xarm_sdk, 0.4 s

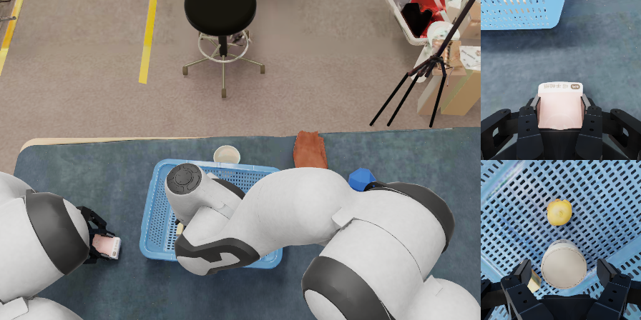R 373 141 54, 0 -1 -100, -69 -72 1, 76. L 333 383 35, -7 -53 -84, -99 12 1, 42. Camera 42 30 1137, 44 1 -90, 0 -100 -1
right.set_servo_cartesian([373.0, 141.1, 54.2, 179.7, -0.3, -43.8])
right.set_gripper_position(758)
left.set_servo_cartesian([333.3, 382.9, 35.4, 179.6, -32.5, -96.7])
left.set_gripper_position(420)

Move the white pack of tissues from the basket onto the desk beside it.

right.set_servo_cartesian([373.2, 141.2, 42.2, 179.8, -0.3, -43.8])
right.set_gripper_position(756)
left.set_servo_cartesian([333.9, 383.2, 23.7, 179.6, -32.4, -96.8])
left.set_gripper_position(19)
